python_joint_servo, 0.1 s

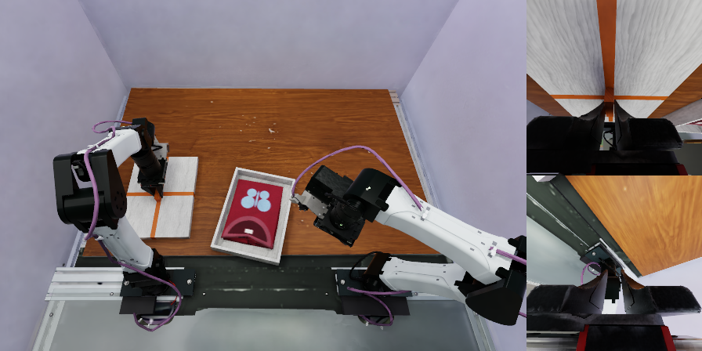R joints 52 66 60 -81 2 -6, 94 -200 158, 6 0 -100, 84 -54 5, 26. L joints 7 104 67 -54 -1 6, 272 347 33, -2 0 -100, 2 -100 0, 14. Camera -118 20 844, 49 -1 -87, 0 -100 2
right.servo_j([0.913, 1.159, 1.042, -1.413, 0.036, -0.104])
right.gripper.move(0.026)
left.servo_j([0.116, 1.819, 1.164, -0.934, -0.020, 0.113])
left.gripper.move(0.014)

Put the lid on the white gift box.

right.servo_j([0.906, 1.185, 1.023, -1.419, -0.008, -0.112])
left.gripper.move(0.000)
